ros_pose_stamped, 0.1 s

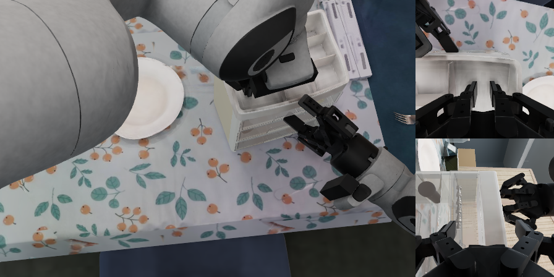R 402 -232 187, 67 74 12, -8 -9 99, 85. L 440 -159 212, 0 0 -100, -26 96 0, 20. Camera 109 -60 858, 34 -1 -94, -4 -100 0
right_pose: {position: {x: 0.4018, y: -0.2315, z: 0.1872}, orientation: {x: 0.238, y: 0.617, z: 0.700, w: 0.270}}
right_gripper: {position: 0.0850}
left_pose: {position: {x: 0.4398, y: -0.1585, z: 0.2123}, orientation: {x: -0.133, y: 0.991, z: 0.001, w: 0.001}}
left_gripper: {position: 0.0200}

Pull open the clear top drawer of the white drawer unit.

right_pose: {position: {x: 0.3847, y: -0.2356, z: 0.1917}, orientation: {x: 0.235, y: 0.612, z: 0.705, w: 0.271}}
right_gripper: {position: 0.0849}
left_pose: {position: {x: 0.4359, y: -0.1596, z: 0.2012}, orientation: {x: -0.133, y: 0.991, z: 0.001, w: -0.001}}
left_gripper: {position: 0.0203}
